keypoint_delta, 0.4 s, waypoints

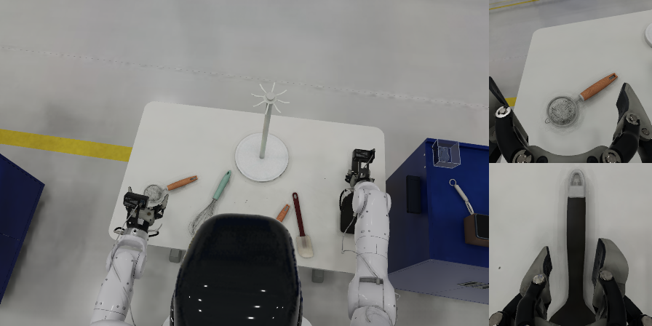R 418 1246 518, 9 71 70, 99 0 -13, 47. L -306 1122 403, 15 18 97, 97 14 -18, 115. Camera 1292, 0 91 41, 100 0 0

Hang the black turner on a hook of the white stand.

R501506503507512485494512486
